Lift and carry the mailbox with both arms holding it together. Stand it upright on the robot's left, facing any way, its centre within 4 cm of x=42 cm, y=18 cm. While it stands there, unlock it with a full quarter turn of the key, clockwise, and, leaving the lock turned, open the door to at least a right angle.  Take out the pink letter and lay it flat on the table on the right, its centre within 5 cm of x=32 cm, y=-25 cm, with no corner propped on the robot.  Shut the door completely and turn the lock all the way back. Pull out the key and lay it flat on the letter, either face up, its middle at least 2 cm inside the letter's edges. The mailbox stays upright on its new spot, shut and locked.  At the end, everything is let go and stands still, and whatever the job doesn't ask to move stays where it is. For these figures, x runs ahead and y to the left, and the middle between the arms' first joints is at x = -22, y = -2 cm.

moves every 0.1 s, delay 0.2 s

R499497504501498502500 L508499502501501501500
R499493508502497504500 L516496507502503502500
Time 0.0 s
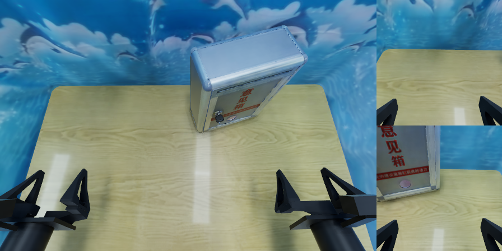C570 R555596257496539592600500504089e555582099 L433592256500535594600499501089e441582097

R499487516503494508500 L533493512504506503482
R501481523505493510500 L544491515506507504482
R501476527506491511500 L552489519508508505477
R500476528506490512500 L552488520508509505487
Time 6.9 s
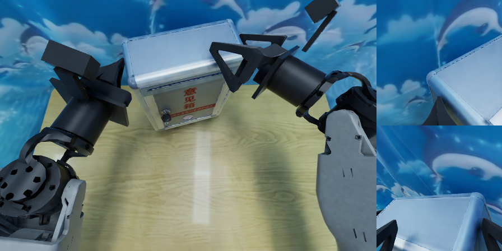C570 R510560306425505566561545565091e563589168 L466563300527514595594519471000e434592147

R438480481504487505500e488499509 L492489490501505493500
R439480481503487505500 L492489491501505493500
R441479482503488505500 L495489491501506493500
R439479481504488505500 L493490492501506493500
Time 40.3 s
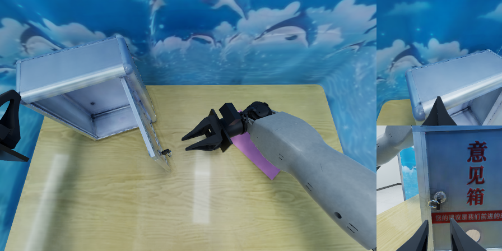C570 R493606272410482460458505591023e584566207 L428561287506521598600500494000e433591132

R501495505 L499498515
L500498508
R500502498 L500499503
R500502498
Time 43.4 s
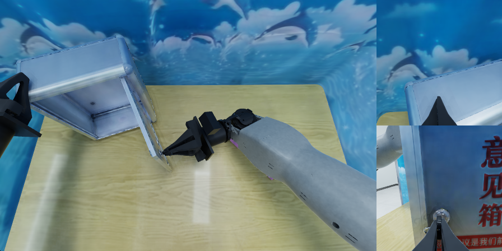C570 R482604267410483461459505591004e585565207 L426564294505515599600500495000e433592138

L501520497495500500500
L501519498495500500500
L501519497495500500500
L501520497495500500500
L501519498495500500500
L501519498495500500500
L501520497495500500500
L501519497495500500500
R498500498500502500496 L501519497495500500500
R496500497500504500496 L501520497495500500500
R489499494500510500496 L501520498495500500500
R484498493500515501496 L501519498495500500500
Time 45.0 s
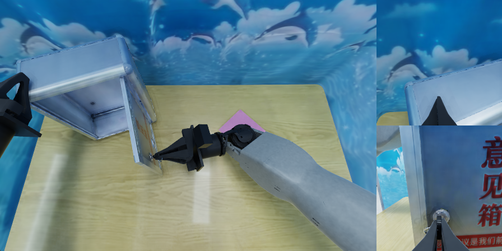C570 R474604264402485484484504599005e593567199 L426564294505515599600500495000e433592138

R469500497499525501496 L501519497495500500500
R469501499499524501496e489521472 L501520497495500500500
R468501502500524501496e481523473 L501520497495500500500
R467500506499526501496 L501520497495500500500
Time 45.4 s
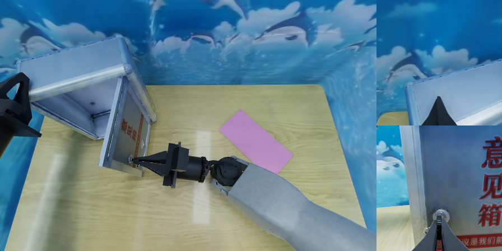C570 R462604263403485517517502599005e593573189 L426564294505515599600500495000e433592138

R467500507498525501496 L500519497495500500500
R469501509499524501496 L500520497495500500500
R470501512499525501496 L500519497495500500500
R470499515499525501496 L500519497495500500500
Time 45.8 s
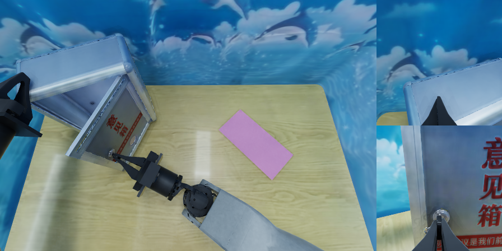C570 R450604266415484550550502586005e582580181 L427564294505515599600500495000e433592138

R472499519499525502496 L500519497495500500500
R474500520500525501496e440514483 L500520497495500500500
R477500521499524501496e439510485 L500519497495500500500
R480499523499524502496 L500519497495500500500
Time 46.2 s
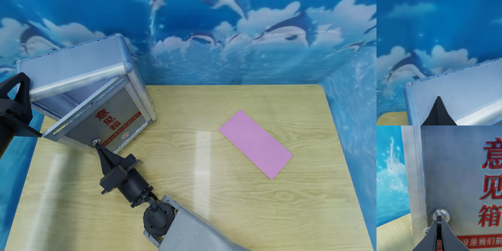C570 R439604274436484575576502565005e564586176 L427564294505515599600500495000e433592138

R486500519499520501496 L500520497495500500500
R489500517499515500496 L500519497495500500500
R493500512500511500496 L500519497495500500500
R495499510501509500496 L500520497495500500500
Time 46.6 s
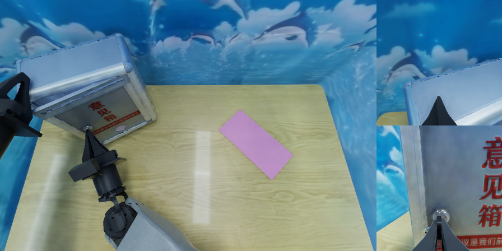C570 R434604281459484590591504542005e545588174 L427564294505515599600500495000e433592138

R497500507500507500496 L500519497495500500500
R499501505500505500496 L500519497495500500500
R501500503500503500496 L500519497495500500500
R502501502 L500520497495500500500
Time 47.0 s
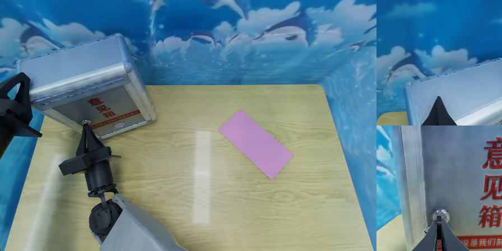C570 R432604284467484593594503534005e538587174 L427564294505515599600500495000e433592138

R502500501 L500520497495500500500
R502500501 L500519497495500500500
R502500501 L500519497495500500500
R502500501 L500519497495500500500
L500519497495500500500
L500520497495500500500
L500519497495500500500
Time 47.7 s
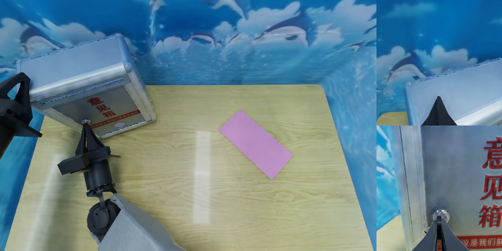C570 R432604284467484593594503533005e538587174 L427564294505515599600500495000e433592138

L500519497495500500500
R501500501502501496496 L500520497495500500500
R501500501503501491496 L500519497495500500500
R501500501506500482496 L500519497495500500500
R500499501509499475496 L500520497495500500500
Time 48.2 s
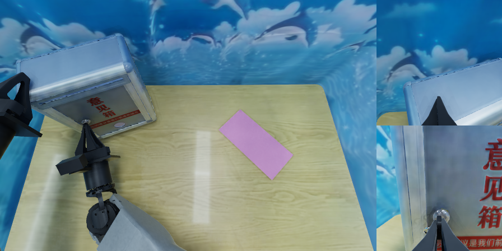C570 R432604284468484593595497532005e538587175 L427564294505515599600500495000e433592138

R501500502510499470496e515499508 L500520497495500500500
R502500502510499469496e514499506 L500519497495500500500
R502501501510500470496 L500519497495500500500
R502501501510499470496 L500519497495500500500
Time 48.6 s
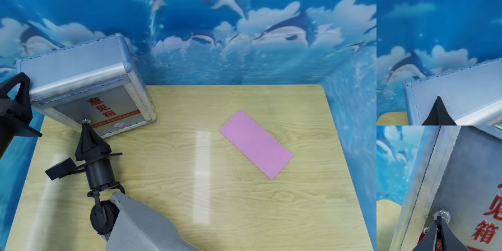C570 R432604284461485591585455529005e543586180 L427564294505515599600500495000e433592138

R502499502510499469496 L500519497495500500500
R502499502510499469496e518494516 L500519497495500500500
R502499502511499469496e516493517 L500519497495500500500
R502500501510500469496 L500520497495500500500
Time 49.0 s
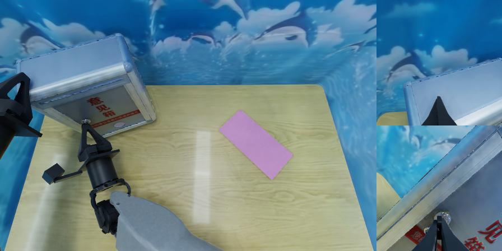C570 R432603284455490589556419520005e549584186 L427564294505515599600500495000e433592138

R502498502510500469496 L500520497495500500500
R502498502510499470496 L500519497495500500500
R502498503510499473496 L500519497495500500500
R502498503509499476496 L500520497495500500500
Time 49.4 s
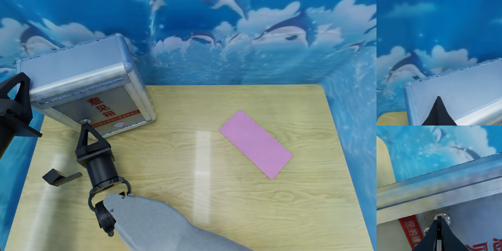C570 R432603284452498588515401506005e555579195 L427564294505515599600500495000e433592138

R502497502505500486496 L500520497495500500500
R502497501502500494496e503500499 L500519497495500500500
R503498499500501501496e501509486 L500519497495500500500
R504499494499501506496 L500519497495499500500
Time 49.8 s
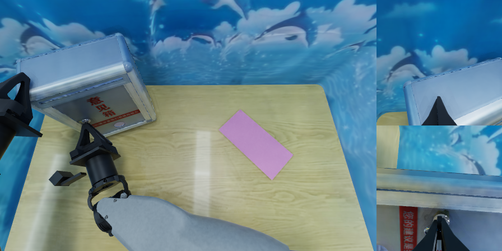C570 R432603285451503587491400498005e558574203 L427564294505515599600500495000e433592138

R504501489498500506496 L500519497495499500500
R505500486499500505496 L499519497495499500500
R507498482e508511480 L499516497495499500500
R507499479e510511479 L498514497495499500500
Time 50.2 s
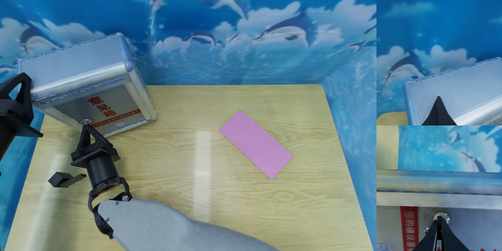C570 R433603282451501587498400501005e559577198 L427564294506515599600500494000e433592138

R514499477498502505496 L498505496495499500500
R520504476494504508496 L498495494496500500500
R536505486490510516496 L498487487
R546510490486514523496e503525432 L497480480
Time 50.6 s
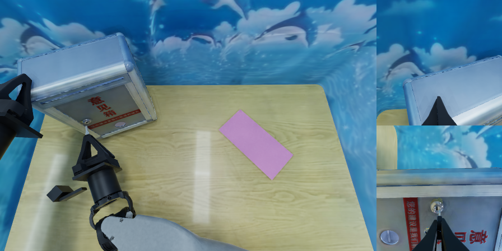C570 R438600276454499589506400502005e562582189 L427565293506519598600499494000e433592137

R552513491483518530496e495527419 L498483467
R559513491480521536496e488524413 L500489458
R566513490477522543496e486521408 L501498453
R570512489477523548496e484517408 L501501454
